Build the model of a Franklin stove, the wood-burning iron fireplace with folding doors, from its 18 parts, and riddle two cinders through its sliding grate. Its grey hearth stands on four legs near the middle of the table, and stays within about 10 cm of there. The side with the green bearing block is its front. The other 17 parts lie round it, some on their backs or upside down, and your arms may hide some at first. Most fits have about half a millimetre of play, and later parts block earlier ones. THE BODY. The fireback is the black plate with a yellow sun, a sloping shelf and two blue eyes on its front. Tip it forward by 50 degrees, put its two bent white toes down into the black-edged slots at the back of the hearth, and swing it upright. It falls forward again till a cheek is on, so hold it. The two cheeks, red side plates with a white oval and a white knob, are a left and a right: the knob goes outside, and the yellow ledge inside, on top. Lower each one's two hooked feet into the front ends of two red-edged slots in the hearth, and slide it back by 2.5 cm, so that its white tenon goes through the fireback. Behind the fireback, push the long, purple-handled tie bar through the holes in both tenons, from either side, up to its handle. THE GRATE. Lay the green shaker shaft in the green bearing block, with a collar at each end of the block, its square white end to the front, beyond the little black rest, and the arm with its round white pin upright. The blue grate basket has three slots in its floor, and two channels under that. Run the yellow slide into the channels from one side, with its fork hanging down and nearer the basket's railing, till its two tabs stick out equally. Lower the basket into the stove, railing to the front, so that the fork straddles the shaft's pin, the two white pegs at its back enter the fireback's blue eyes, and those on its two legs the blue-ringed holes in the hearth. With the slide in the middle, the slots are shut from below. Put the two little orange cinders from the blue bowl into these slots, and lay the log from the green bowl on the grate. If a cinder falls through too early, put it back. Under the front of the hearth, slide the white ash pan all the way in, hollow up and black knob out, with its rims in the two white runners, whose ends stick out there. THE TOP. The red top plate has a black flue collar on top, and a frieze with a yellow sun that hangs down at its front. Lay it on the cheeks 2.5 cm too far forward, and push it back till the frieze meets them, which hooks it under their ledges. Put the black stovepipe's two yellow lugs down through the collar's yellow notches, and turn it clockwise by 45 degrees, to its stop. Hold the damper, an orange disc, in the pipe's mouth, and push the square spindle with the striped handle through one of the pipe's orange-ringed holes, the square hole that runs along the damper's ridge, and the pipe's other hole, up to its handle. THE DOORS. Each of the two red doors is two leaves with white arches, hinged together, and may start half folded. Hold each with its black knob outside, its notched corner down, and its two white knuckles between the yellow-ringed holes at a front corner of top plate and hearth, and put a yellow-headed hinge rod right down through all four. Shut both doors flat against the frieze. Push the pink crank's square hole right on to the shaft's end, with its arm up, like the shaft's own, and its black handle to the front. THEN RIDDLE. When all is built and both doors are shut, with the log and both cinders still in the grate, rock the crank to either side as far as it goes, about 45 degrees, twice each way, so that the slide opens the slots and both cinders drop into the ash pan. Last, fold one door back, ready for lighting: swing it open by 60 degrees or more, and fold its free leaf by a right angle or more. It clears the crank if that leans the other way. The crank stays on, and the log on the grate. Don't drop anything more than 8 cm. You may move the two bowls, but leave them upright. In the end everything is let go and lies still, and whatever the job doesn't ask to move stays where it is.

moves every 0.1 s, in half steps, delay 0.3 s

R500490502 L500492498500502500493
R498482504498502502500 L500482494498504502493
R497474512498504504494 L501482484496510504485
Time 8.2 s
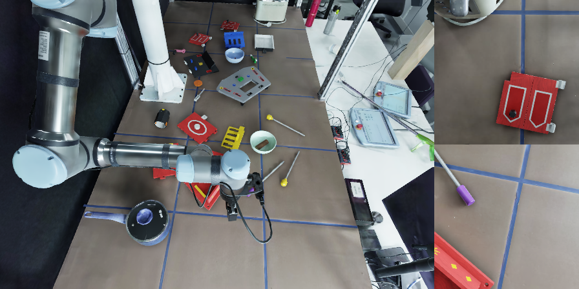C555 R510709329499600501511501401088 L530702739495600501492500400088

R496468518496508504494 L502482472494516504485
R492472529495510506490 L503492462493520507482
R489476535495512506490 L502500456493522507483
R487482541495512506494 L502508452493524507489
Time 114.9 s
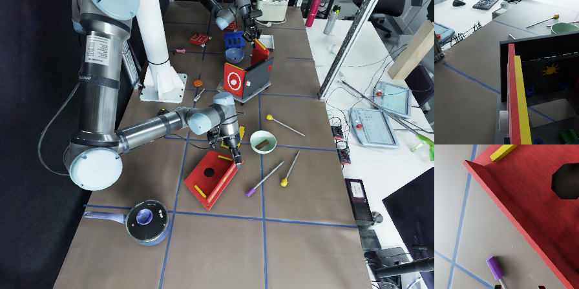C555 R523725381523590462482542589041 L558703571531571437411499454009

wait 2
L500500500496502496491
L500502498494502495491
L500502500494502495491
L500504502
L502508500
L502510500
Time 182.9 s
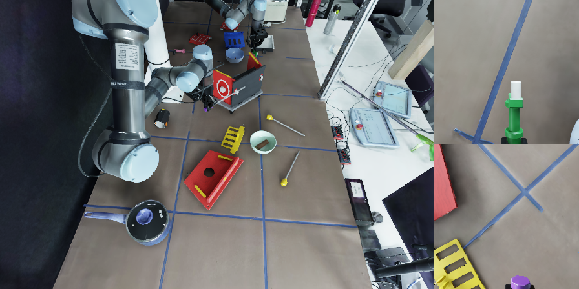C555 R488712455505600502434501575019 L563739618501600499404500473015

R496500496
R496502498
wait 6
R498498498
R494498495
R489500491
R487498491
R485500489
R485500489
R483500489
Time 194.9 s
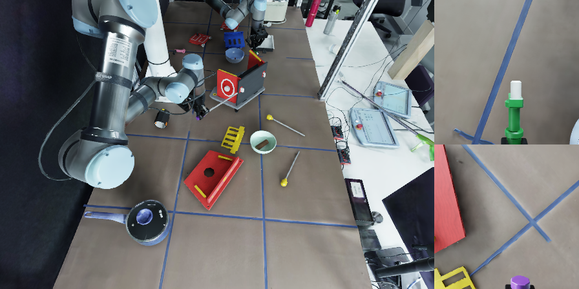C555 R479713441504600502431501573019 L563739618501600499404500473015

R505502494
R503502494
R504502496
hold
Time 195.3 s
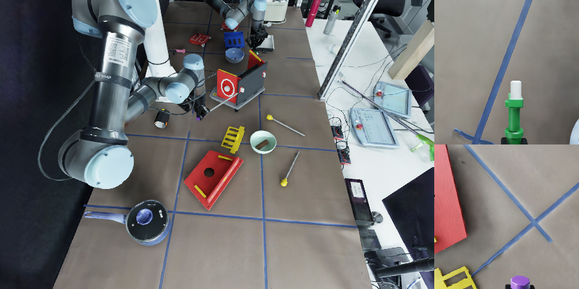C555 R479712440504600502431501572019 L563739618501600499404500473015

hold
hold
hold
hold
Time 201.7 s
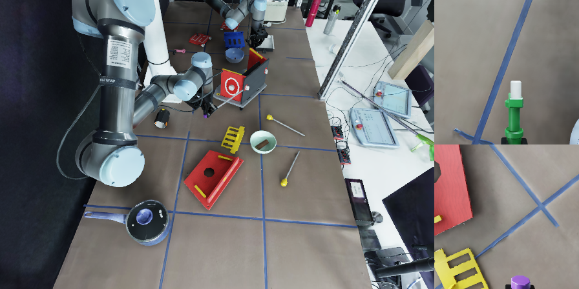C555 R488713445505600503428501570019 L563739618501600499404500473015

R520498478
R519498482500494500490
R517498485
R517498485
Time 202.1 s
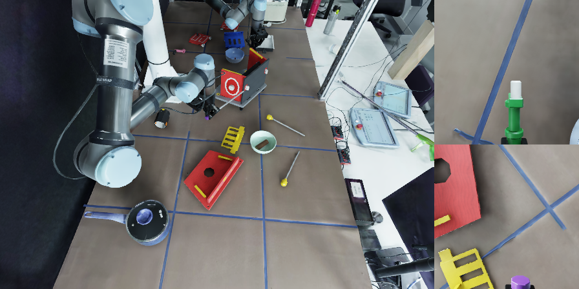C555 R490713441504600503426501568019 L563739618501600499404500473015

R513498487500496500490
R513498493
R512498499
R510498503
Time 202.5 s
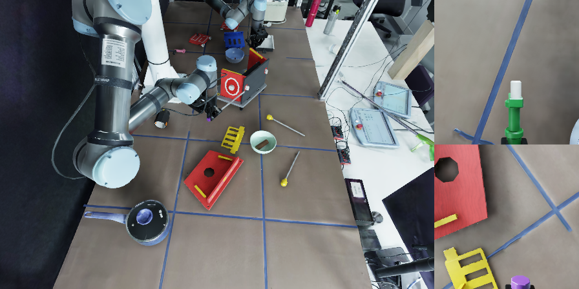C555 R492713439504600503425501566019 L563739618501600499404500473015

R509498507
R509498507
R509498509
R507498507
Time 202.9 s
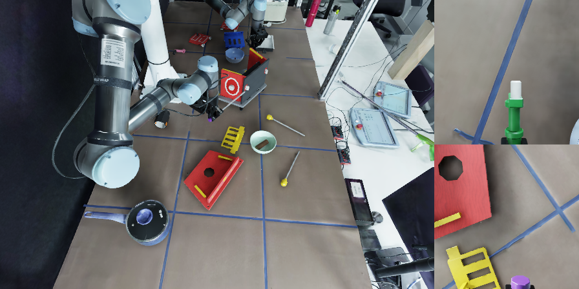C555 R493713439504600503424501565019 L563739618501600499404500473015

R507498507
R507498507
R507498507
R507498507
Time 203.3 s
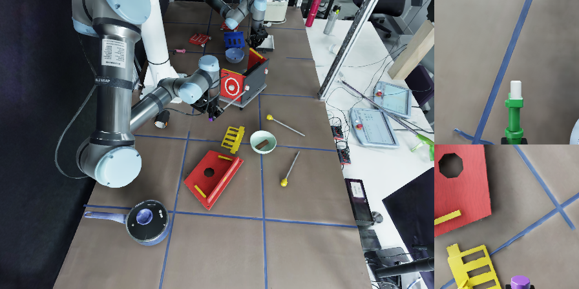C555 R494713440504600503424501565019 L563739618501600499404500473015

R505498508
R505500508
R503500508
R503500508
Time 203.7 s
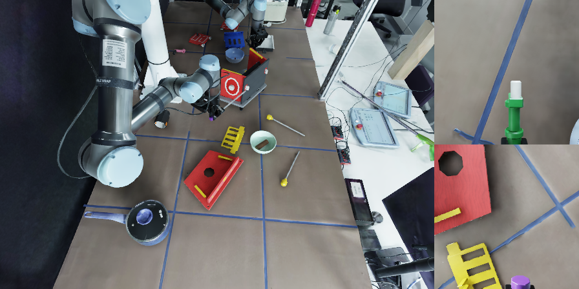C555 R495713441504600503424501565019 L563739618501600499404500473015

R503500508
R503500508
R503498508
R501498508
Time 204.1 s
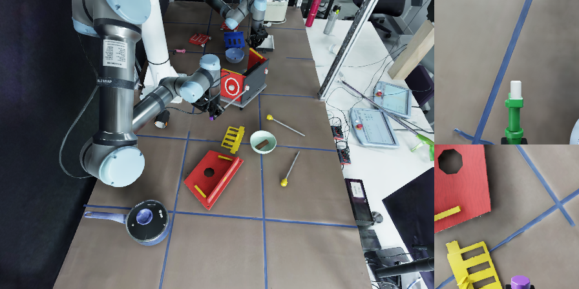C555 R495713441504600503424501565019 L563739618501600499404500473015

R500498506
R500498504
hold
hold
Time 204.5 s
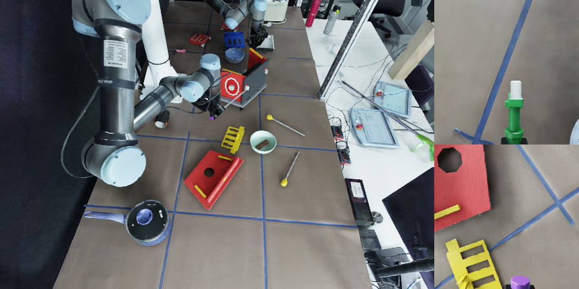C555 R496713442504600503424501565019 L563739618501600499404500473015

hold
R500500502500498500490
R498502502500494498490
R498502502500494498490
R498502500500494498490
R500500502
R504500504
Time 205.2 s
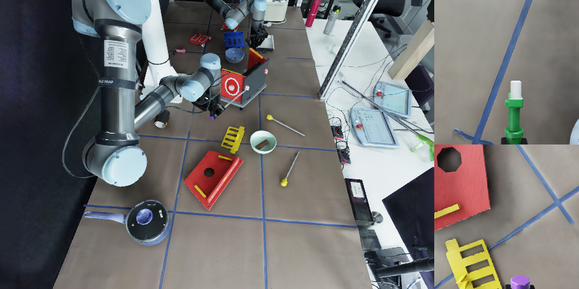C555 R496713443504600503424501565019 L563739618501600499404500473015

R507500507
R509500509
R509500509
R509502509
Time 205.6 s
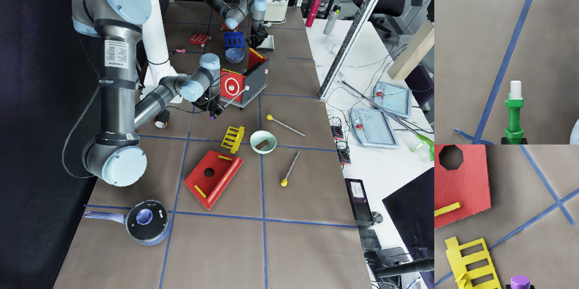C555 R496713443505600503422502563019 L563739618501600499404500473015

R507502507
R507502507
R506500505
R506500505
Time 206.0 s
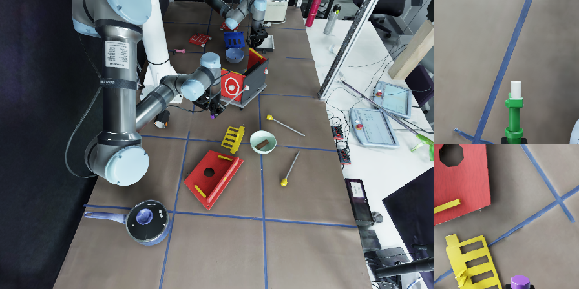C555 R496713444505600503422502563019 L563739618501600499404500473015

R508500505
R508500505
R508502505
R506502503
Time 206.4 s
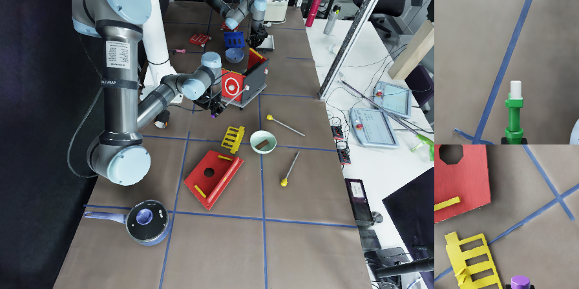C555 R497713445505600503422502563019 L563739618501600499404500473015

R506502503
R506500503
R506500503
R504500504
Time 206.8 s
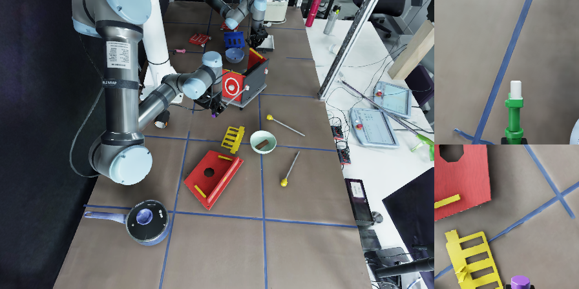C555 R498713446505600503422502563019 L563739618501600499404500473015

R504502504
R506502503
R506502503
R506502503
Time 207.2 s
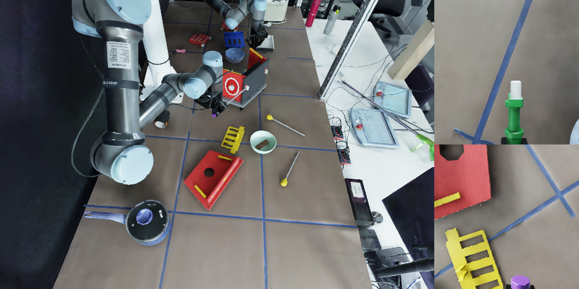C555 R498713447505600503422502563019 L563739618501600499404500473015

R504500502
hold
hold
hold
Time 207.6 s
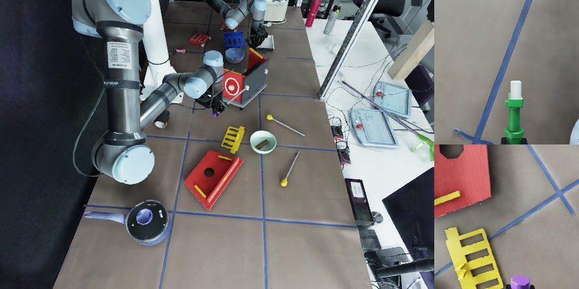C555 R499713447505600503422502563019 L563739618501600499404500473015

hold
R506502503
R509500509502500500490
R518500519
R522500526
R527500532
R529500534
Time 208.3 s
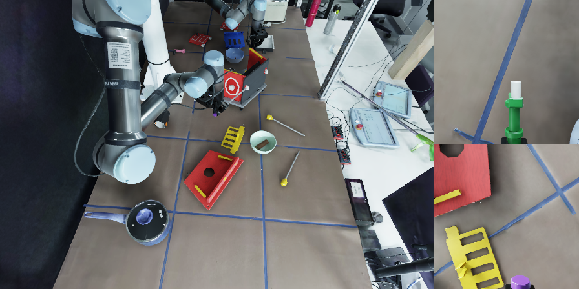C555 R500713448505600503422502563019 L563739618501600499404500473015

R531500536
R531500538
R531500538
R531500538
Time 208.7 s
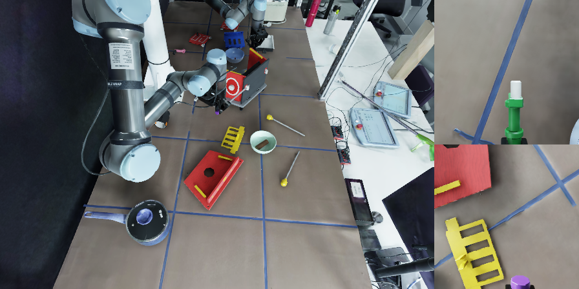C555 R503713451505600504422501563019 L563739618501600499404500473015

R531500538
R531500538
R531500538
R531500538
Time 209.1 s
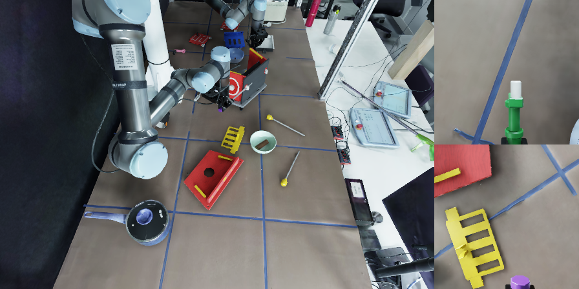C555 R506713456505600504422501563019 L563739618501600499404500473015

R531500538
R533500537
R533500537
R531500538
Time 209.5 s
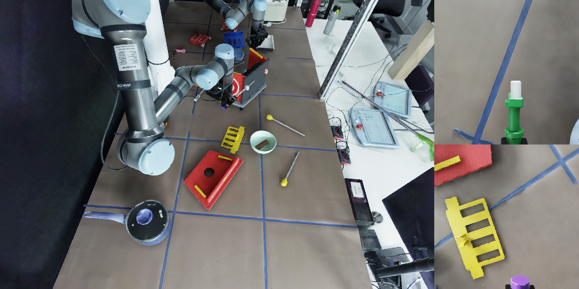C555 R510713460505600504422501563019 L563739618501600499404500473015

R531500538
R531500538
R531500538
R529500536
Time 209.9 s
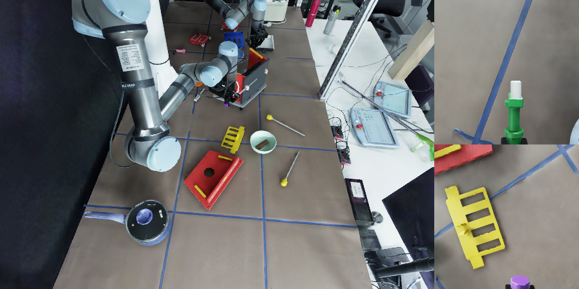C555 R514713465505600504422501563019 L563739618501600499404500473015

R527500534
R525500530
R522500528
R520500524
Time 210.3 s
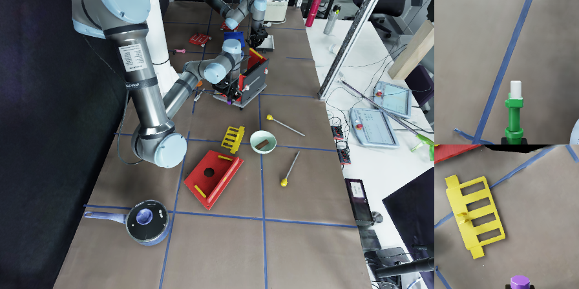C555 R518713469505600504422501563019 L563739618501600499404500473015

R518500523
R518500521
R516500519
R513500517
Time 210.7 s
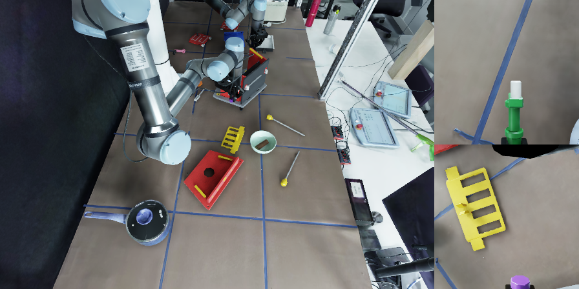C555 R521713472505600504422501563019 L563739618501600499404500473015

R511500513
R509500513
R509500511
R509500511
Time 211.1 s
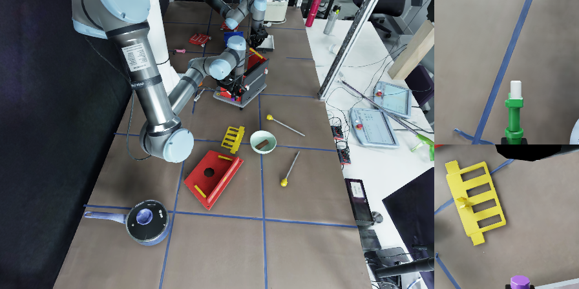C555 R523713475505600504422501563019 L563739618501600499404500473015

R507500509
R507500509
R507500509
R505500508
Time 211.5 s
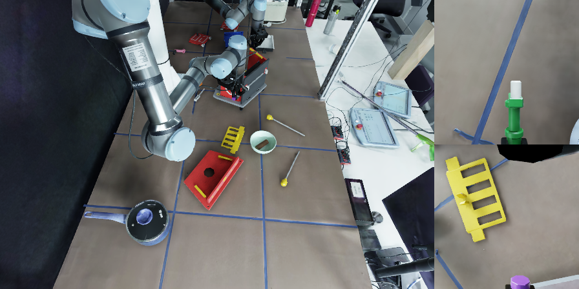C555 R524713476505600504422501563019 L563739618501600499404500473015

R505500508
R505500508
R505500508
R505500508
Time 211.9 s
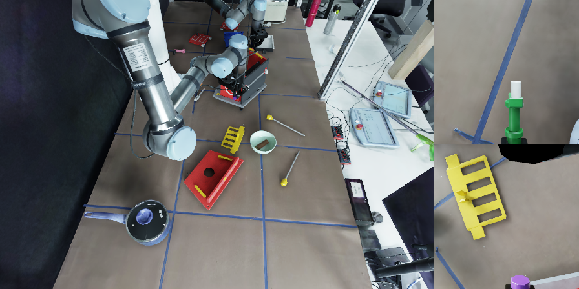C555 R525713477505600504422501563019 L563739618501600499404500473015

R505500508
R505500508
R505500508
R505500508
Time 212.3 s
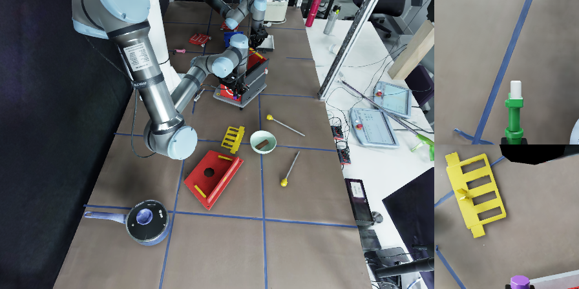C555 R525713478505600504422501563019 L563739618501600499404500473015

R505500508
R502500506
R502500504
hold
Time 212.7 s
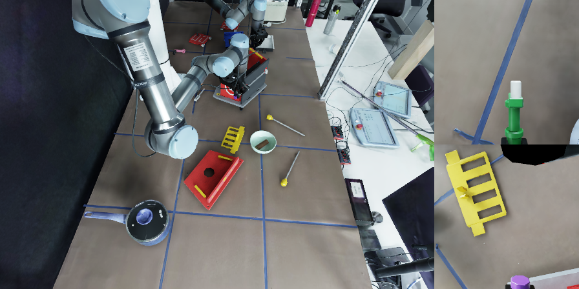C555 R526713478505600504422502563019 L563739618501600499404500473015

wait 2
R500500504
R502500506
R505500508
R507500507
R507500509
R507500509
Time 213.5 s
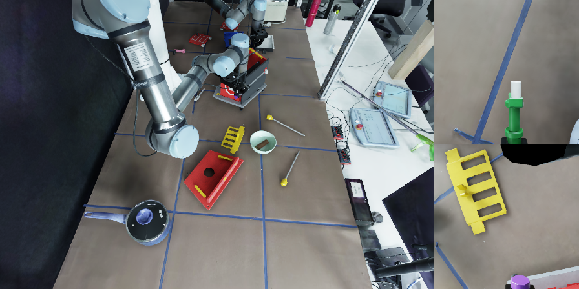C555 R527713479505600504422501563019 L563739618501600499404500473015

R507500509
R507500509
R507500509
R507500509
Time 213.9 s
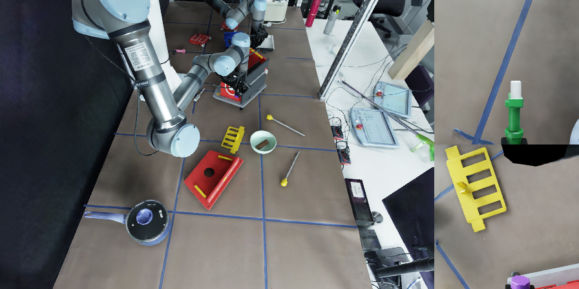C555 R528713480505600504422501563019 L563739618501600499404500473015

R507500509
R507500509
R507500509
R507500509
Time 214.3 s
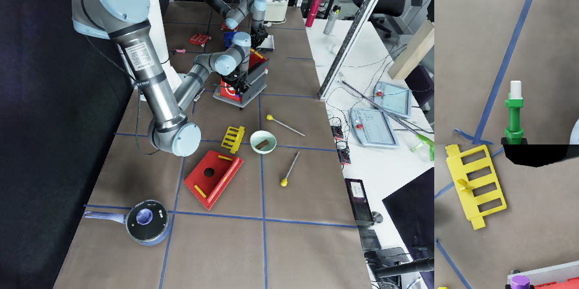C555 R528713481505600504422502563019 L563739618501600499404500473015

R507500507
R505500508
R505500508
R505500508
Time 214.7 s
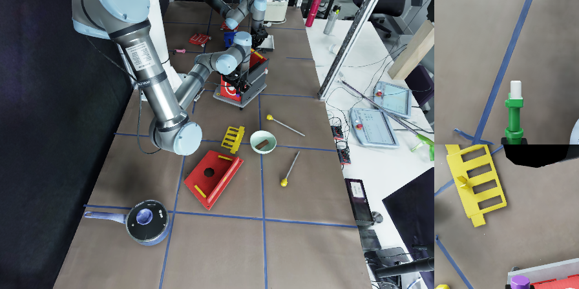C555 R529713482505600504422502563019 L563739618501600499404500473015

R504500506
R504500506
R504500506
R504500506
